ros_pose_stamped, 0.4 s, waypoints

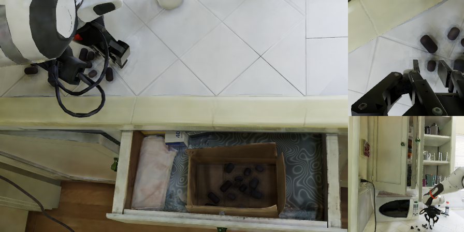R 618 -163 34, -2 0 -100, 83 56 -2, 33. Camera 174 -311 711, 38 11 -92, -35 -90 -26
pose: {position: {x: 0.6183, y: -0.1634, z: 0.0336}, orientation: {x: -0.467, y: -0.884, z: 0.005, w: 0.009}}
gripper: {position: 0.0330}

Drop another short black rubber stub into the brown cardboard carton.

pose: {position: {x: 0.6257, y: -0.1613, z: 0.0215}, orientation: {x: -0.474, y: -0.881, z: 0.003, w: 0.003}}
gripper: {position: 0.0326}
